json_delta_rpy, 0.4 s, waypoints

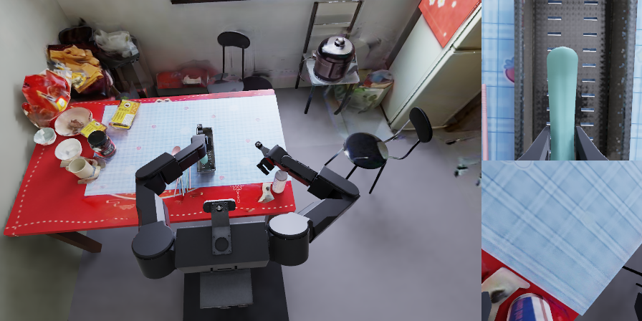R 446 -233 138, 33 1 -95, 62 -75 21, 99. L 597 102 75, 36 1 -93, 3 -100 0, 17. Camera -181 -47 1259, 50 -3 -87, -8 -100 -1

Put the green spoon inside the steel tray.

{"right": {"position": {"x": -1.0, "y": -2.0, "z": -1.0}}, "left": {"position": {"x": -3.7, "y": -18.4, "z": -34.0}, "rotation": {"roll": -0.5, "pitch": 0.1, "yaw": -1.5}, "grip": 0.13}}
